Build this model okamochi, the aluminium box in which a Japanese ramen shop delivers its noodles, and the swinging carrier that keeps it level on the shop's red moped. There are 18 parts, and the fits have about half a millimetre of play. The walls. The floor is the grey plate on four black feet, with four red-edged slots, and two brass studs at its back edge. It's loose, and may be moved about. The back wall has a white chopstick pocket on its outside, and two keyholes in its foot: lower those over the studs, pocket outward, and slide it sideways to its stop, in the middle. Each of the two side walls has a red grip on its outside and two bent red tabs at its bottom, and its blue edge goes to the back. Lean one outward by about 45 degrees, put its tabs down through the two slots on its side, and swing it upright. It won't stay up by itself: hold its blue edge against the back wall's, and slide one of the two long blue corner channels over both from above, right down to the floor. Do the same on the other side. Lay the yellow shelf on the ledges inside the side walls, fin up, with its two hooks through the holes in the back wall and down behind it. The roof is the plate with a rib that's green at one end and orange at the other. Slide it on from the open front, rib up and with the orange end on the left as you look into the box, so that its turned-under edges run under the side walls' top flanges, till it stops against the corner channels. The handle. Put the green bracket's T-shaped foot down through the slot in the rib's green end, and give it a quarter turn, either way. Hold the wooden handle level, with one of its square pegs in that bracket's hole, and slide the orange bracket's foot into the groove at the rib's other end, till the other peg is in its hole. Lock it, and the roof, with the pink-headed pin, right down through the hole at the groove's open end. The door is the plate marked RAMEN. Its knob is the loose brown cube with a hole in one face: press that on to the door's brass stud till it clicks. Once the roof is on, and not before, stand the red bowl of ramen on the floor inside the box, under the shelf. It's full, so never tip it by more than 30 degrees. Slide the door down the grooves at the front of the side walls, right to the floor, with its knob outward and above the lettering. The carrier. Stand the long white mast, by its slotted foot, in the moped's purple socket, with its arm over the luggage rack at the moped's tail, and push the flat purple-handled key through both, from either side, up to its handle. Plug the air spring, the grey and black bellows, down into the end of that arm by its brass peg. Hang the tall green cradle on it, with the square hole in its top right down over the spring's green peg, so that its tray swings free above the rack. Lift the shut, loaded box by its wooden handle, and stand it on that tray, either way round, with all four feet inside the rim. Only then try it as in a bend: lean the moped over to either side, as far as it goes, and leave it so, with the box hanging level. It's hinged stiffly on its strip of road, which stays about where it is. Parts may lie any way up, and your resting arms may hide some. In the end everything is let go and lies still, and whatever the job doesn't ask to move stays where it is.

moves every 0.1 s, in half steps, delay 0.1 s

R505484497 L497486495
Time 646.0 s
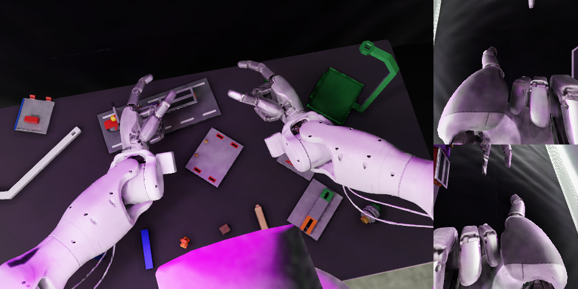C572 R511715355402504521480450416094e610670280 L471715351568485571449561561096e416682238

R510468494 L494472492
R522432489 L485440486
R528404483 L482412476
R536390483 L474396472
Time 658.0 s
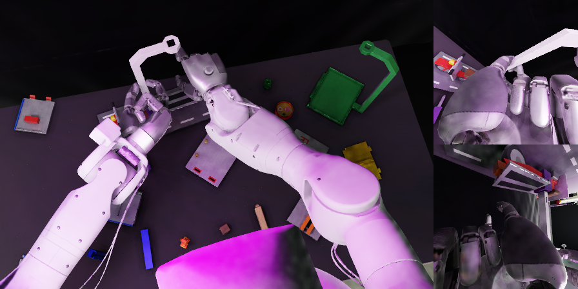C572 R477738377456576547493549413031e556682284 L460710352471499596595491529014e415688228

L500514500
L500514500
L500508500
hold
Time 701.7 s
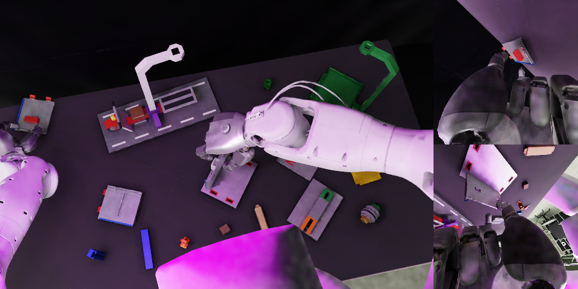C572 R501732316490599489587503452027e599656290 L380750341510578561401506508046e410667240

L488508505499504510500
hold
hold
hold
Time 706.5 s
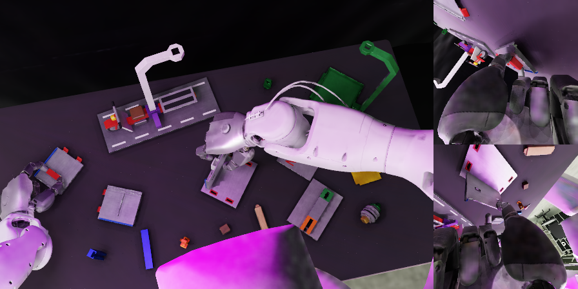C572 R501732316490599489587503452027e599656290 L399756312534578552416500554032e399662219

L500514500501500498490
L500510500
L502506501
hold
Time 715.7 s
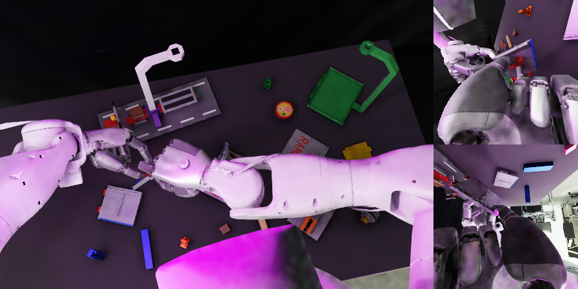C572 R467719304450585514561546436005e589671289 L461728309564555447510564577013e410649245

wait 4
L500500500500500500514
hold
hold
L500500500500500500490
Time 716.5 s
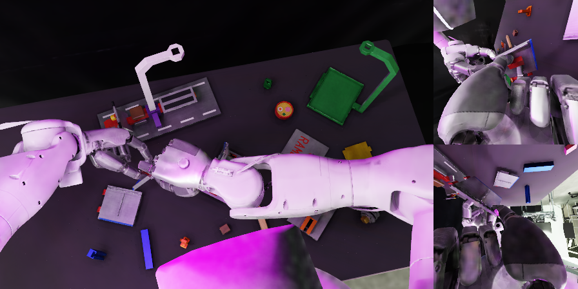C572 R467719304450585514561546436005e589671289 L461728309564555447510564577022e410649245

L500500500500500500489
L500500500500500500495
hold
hold
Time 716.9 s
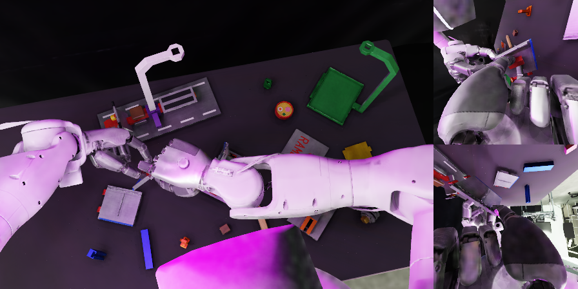C572 R467719304450585514561546436005e589671289 L461728309564555447510564577014e410649245

hold
L498502501500500500513
L495504503500500500513
L497504503500500500506
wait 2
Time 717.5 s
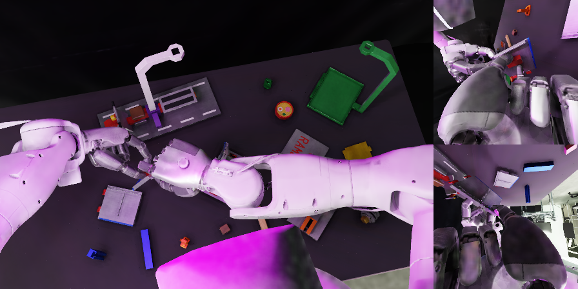C572 R467719304450585514561546436005e589671289 L461728309565555447509563577022e410649245

hold
L493494504
L484486512
L466470520
L452456524500498500500
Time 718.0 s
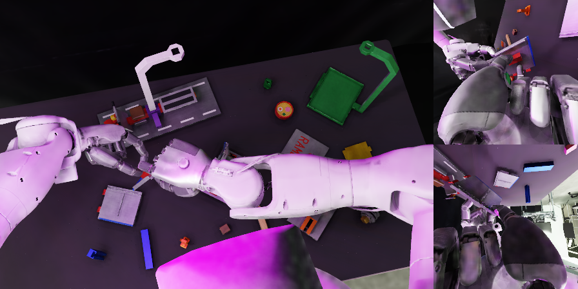C572 R467719304450585514561546436005e589671289 L457725311565555446510564577022e410648244

R504502516495504503497 L434434513500488500500
R511504530490508506497 L423416500499482502500
R527508559478520513497e525522484 L419404499499472504500
R541512586468528518497e531528477 L427400503497464503500
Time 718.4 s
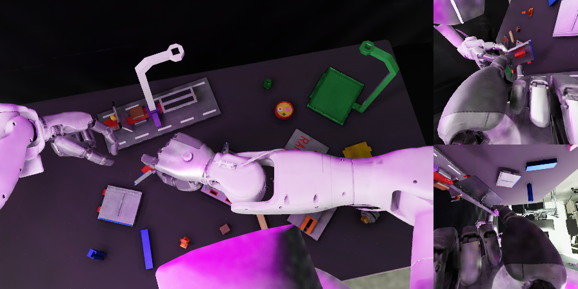C572 R469720311446584510553543427005e592673287 L442708313570555455499564577022e405642237

R555516594463534523497 L484424521497448503500
R562514592460538526497 L541450538497436503500
R570518585455542529497 L580496540497450503500
R575518581452544531497 L598534535497466503500
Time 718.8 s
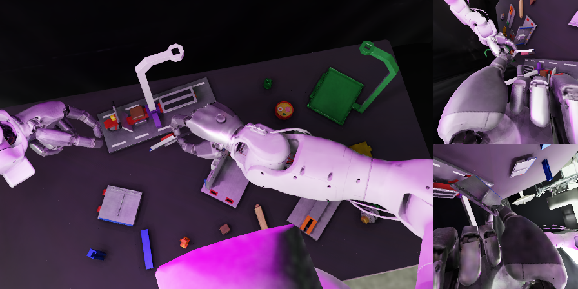C572 R482723331432574502522524405005e599678282 L447698320581556484468565569022e402636229

R582520570450548532497 L608552531497474503500
R588518559448550531497 L608554531498478501500
R595520540448548531497 L608558529498482501500
R596520526447548533497 L607562527499484502500
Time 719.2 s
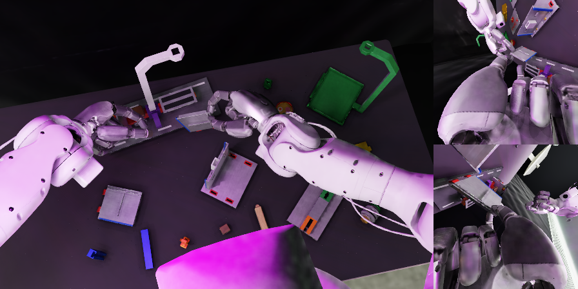C572 R501727344417556504485486402005e607682274 L470709327582557498456566561022e407638239

R602522507447550533497 L607562527499484502500
R603520493448550531497e559492452 L607562525498486501500
R604520476450546530497e561482450 L603564524498488501500
R603518466452544531497 L603564524498488501500e579532569
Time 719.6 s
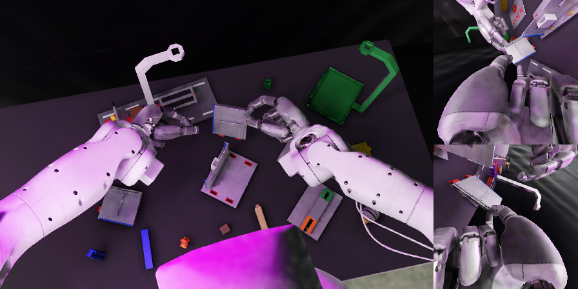C572 R523732343409538518462443427005e618683264 L492722333581558507448565555022e418644253

R573520462465534522497 L586554519498490501500e572526555
R543520462478522513497 L573544514500494500500
R511518476490510508497 L547530511
R491520489 L529518506500498500500
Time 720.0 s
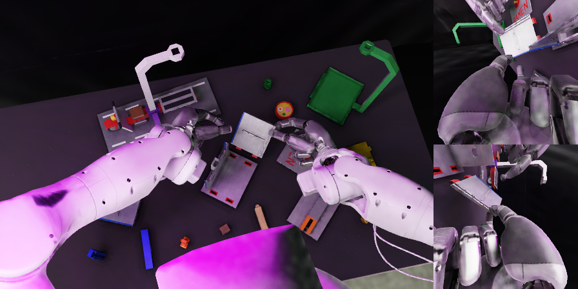C572 R533736336409532527458426447005e625681256 L507732336581558510446566552022e430649262

R489510495 L511508505
L504502499e509494505
L498500499e505490504
hold
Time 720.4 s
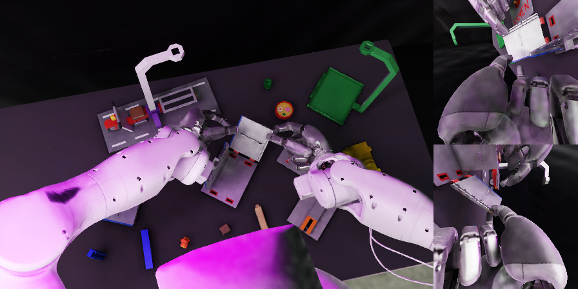C572 R532738335409532527458426447005e624682256 L508733337580558511445566552023e433650263

hold
hold
hold
hold
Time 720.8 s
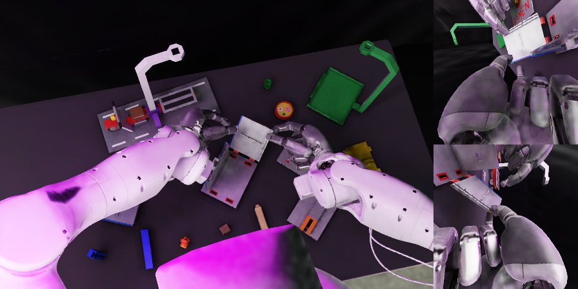C572 R532738335409532527458426447005e624682256 L508733337580558511445566551023e433650263

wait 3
R496506499
R491512495
R489514493501500498497
R489514493
R495508496
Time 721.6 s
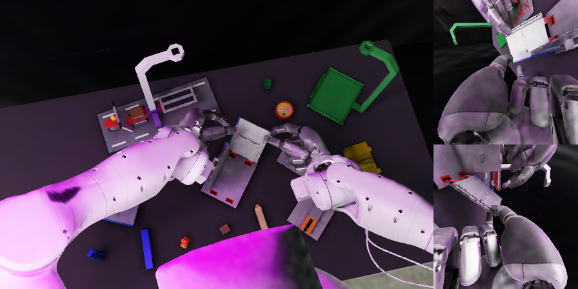C572 R530740334410532528457427446005e623684256 L508733337580558511445566551023e433650263

hold
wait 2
R500502500
R498502501502498501497
R498508499
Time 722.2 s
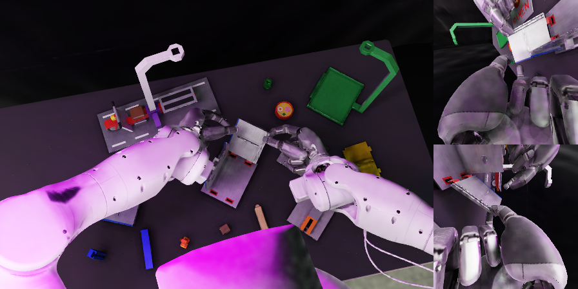C572 R530740334409532527458427446005e623684256 L508733337580558511445566551023e433650263

R500516500
R500518500
R499518498
R499512498
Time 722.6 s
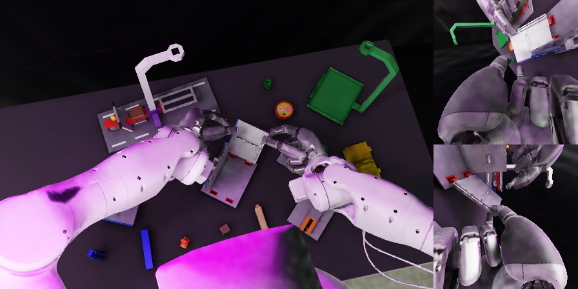C572 R530744334409532527458428445005e622685256 L508733337580558511445566551023e433650263

hold
hold
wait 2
R501500498502502499497
R501500498504502499497
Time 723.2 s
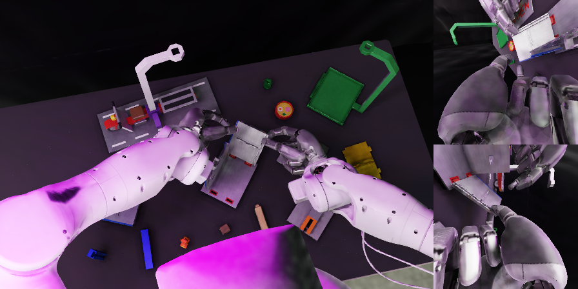C572 R530744334409532528458428445005e622686256 L508733337580558511445566551023e433650263

R499500496507500498498
R498496493512500495498
R495490488522502489498
R492488483529502485498
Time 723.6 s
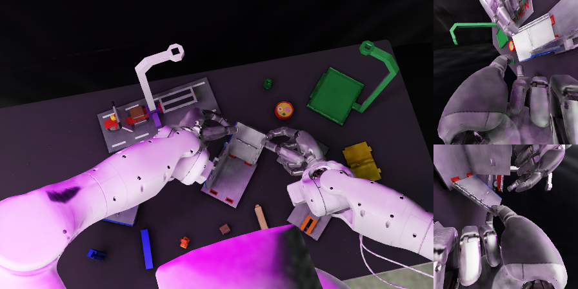C572 R529743333411533531455436438005e622686256 L508733337580558511445566551023e433650263

R494490484524500488498
R495492486519500493498
R496494491514500494498
R496496491512500493498
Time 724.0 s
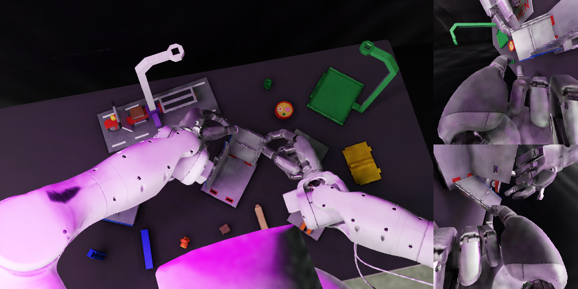C572 R528741330413535536451449430005e621688255 L508733337580558511445566551023e433650263

R494494486522502489498e494518484
R491492481528502487498e491524479
R491494481523500490498
R492494483519500491498
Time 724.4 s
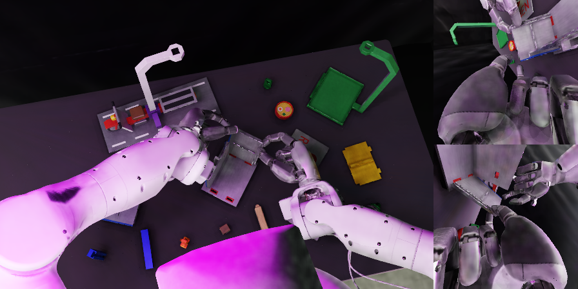C572 R526740327416535542447465423005e620690252 L508733337580558511445566551023e433650263

R494496486517500492498
R495498488512500493498e494520478
R494498486517500492498e488532459
R493498481523502490498
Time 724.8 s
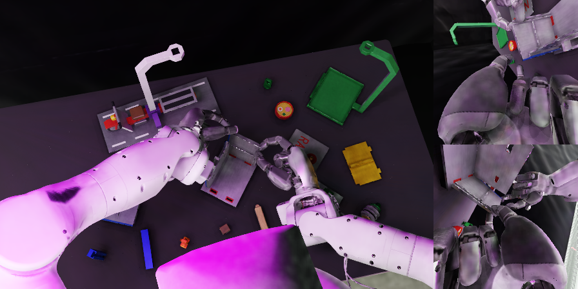C572 R525739324418535546445479419005e618694249 L508733337580558511445566551023e433650263

R491498479523502490498
R491498479523500490498
R494500484519500493498
R496500491512502495498e487520465
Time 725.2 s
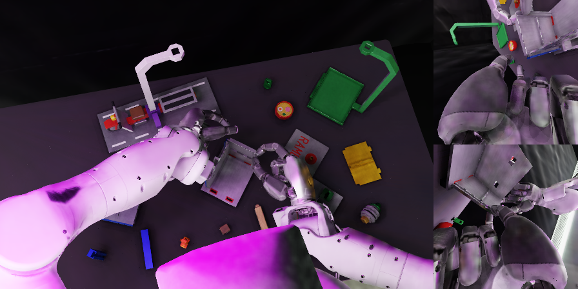C572 R523738321421533552444496417005e615700241 L508733337580558511445566551023e433650263

R498498493e492512477
R499500496
hold
hold
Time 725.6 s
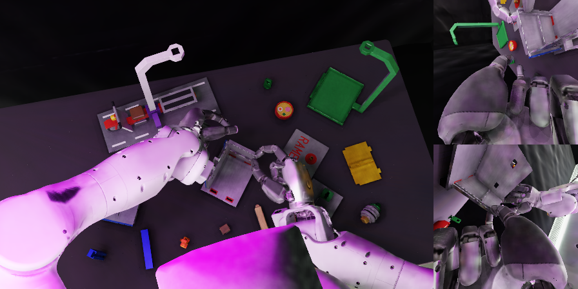C572 R523738320422533553444499417005e614702238 L508733337580558511445566551023e431650262

L492492492502500494500
L481484485505500491500
L456470465513498481500
L436458445520498472500
L416458434528492474500
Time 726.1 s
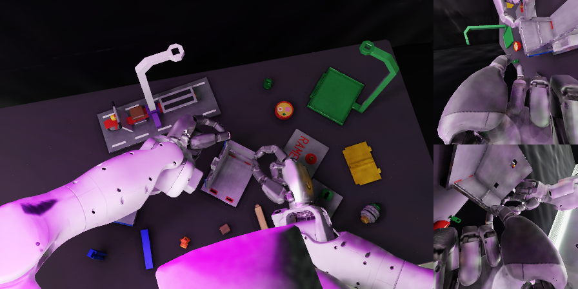C572 R523738320422533553444499417005e614702238 L500726329588545516454568558023e420650253

L410460426532486480500
L406468420537484493500
L404472420540484507500
L406480418537490523500
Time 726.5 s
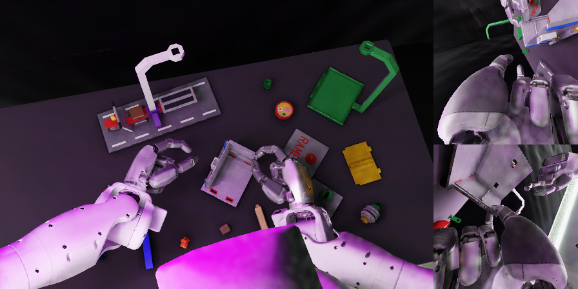C572 R523738320422533553444499417005e614702238 L481719312587533536452552570023e403650232

L404486418536494535500
L404494420534504549506
L404502420530514558506
L405510422522530564506e495524314
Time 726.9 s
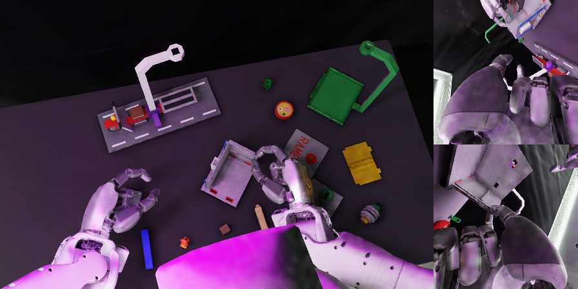C572 R523738320422533553444499417005e614702238 L461718294574552543444512582027e397650206

L407516423515542568500e536606255
L402530419509554573500e552600294
L391542414503562580500e549558366
L395546420493566571500e521510446
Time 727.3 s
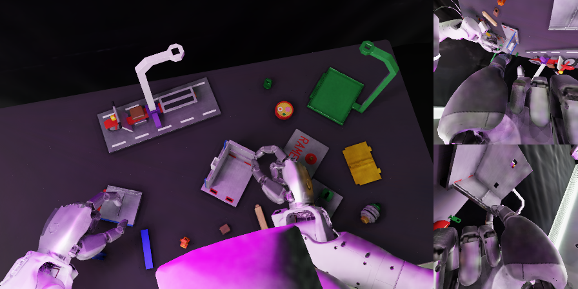C572 R523738320422533553444499417005e614702238 L445722279554581522482485597030e399657178

L418540434490566553500
L443532451489558539500
L457530461490548530500
L471522476493532519500
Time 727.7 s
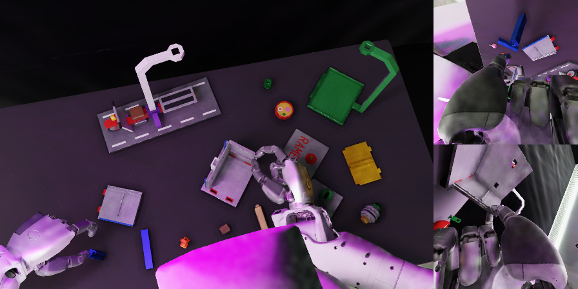C572 R523738320422533553444499417005e614702238 L431729267530595497529494596030e400656176

L483514487495520511500
L493506494496510505500
L499502498
hold
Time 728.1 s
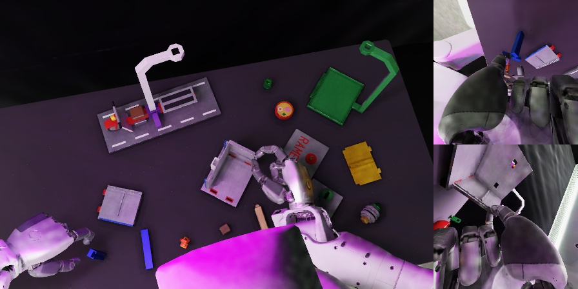C572 R523738320422533553444499417005e614702238 L429731266525597492537498593030e398654179

hold
hold
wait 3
L502512499
L507524498
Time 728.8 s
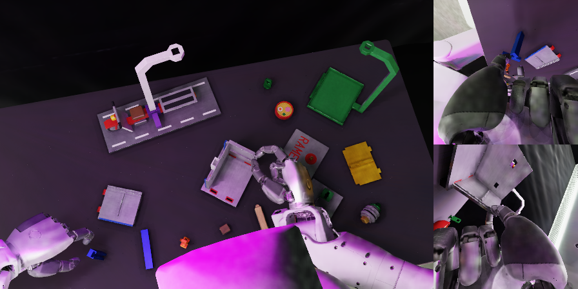C572 R523738320422533553444499417005e614702238 L429732265525597492537498593030e398653180

L509536496
L511544497502498501500
L509534498
L507522498
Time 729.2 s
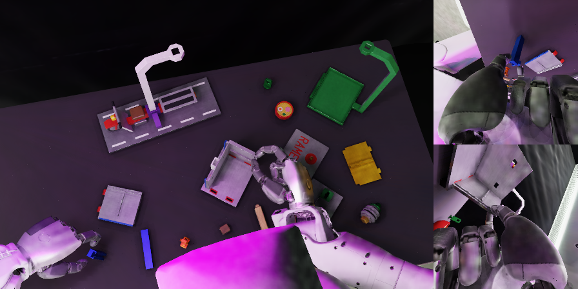C572 R523738320422533553444499417005e614702238 L431739265525597493536497593030e397653183

L506512500500500500490
L507504498500500500490
L504502499500500500484
L502502499500500500490
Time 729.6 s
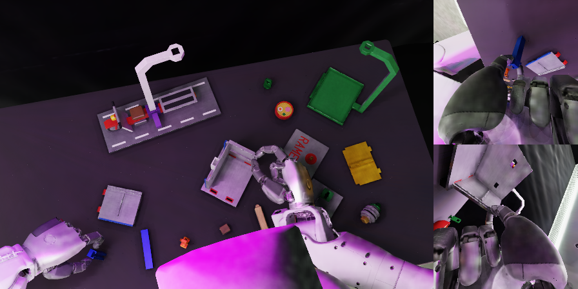C572 R523738320422533553444499417005e614702238 L432741265525597493537497593016e396652185

L500502500500500500491
L500502500500500500492
L500502500500500500492
hold
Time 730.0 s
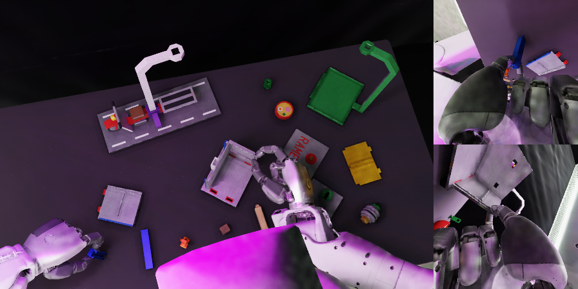C572 R523738320422533553444499417005e614702238 L433741265525597493537497593016e397652184

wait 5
L499486498
L499472498
L518458519
L538450537
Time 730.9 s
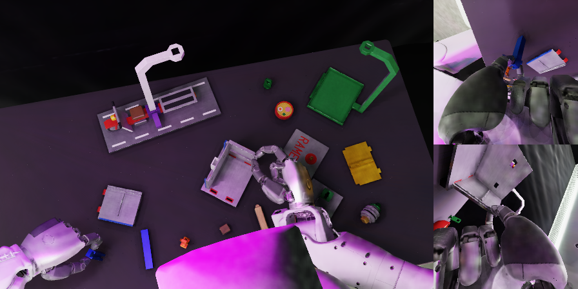C572 R523738320422533553444499417005e614702238 L434736266525597493537497593016e397652184

L558454553
L570460563
L573462566
L573464566
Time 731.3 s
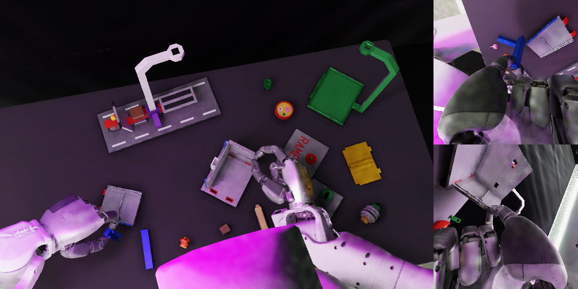C572 R523738320422533553444499417005e614702238 L448727278525596493536497593016e395650195

L575466566
L575468566
L575470568
L575470566
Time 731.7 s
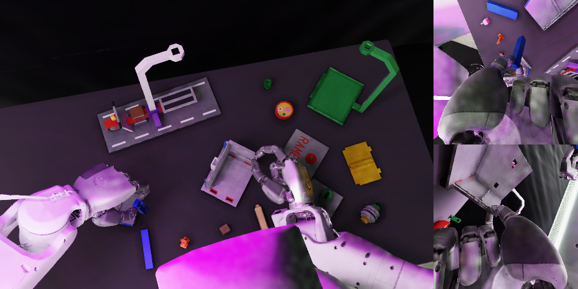C572 R523738320422533553444499417005e614702238 L463720293525596493536497593016e396645214

L577472567e526494588
L577474567e533498586
L577476567
L577478567
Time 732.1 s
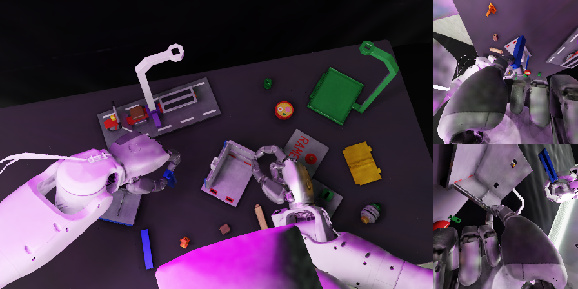C572 R523738320422533553444499417005e614702238 L479714307525597493536497593016e403643233

L579480567
L579480567
L580482565
L578484565
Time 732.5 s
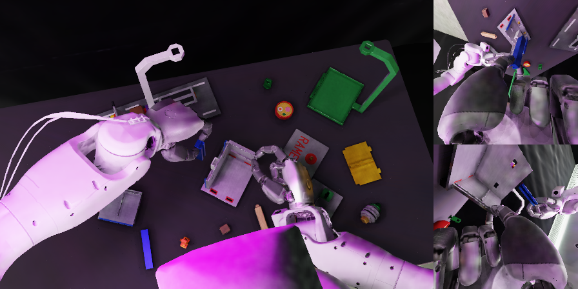C572 R523738320422533553444499417005e614702238 L496710322525597493536497593016e414642249

L558500547
L539514531
L519520515
L508522502
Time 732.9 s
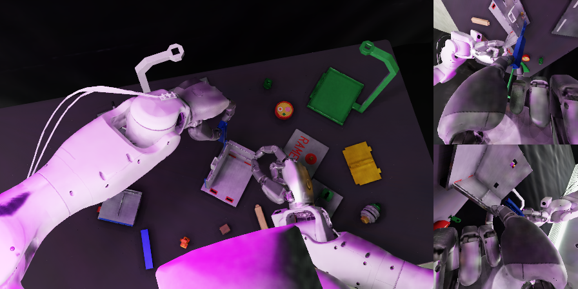C572 R523738320422533553444499417005e614702238 L504713330525597493537497593016e423644257

L502514501
hold
hold
hold
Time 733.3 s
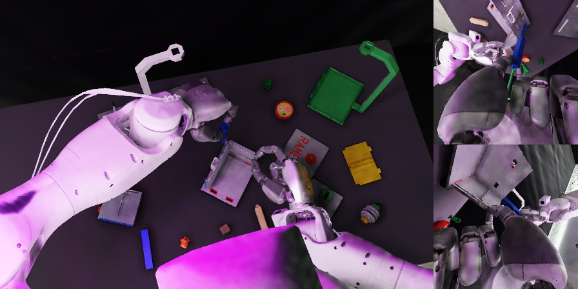C572 R523738320422533553444499417005e614702238 L504714330525597493537497593016e423645258

R499500502499498502498 L501496498502504499490
R501502504498496501498 L501496498504508499490
hold
Re494508484
Re495508482
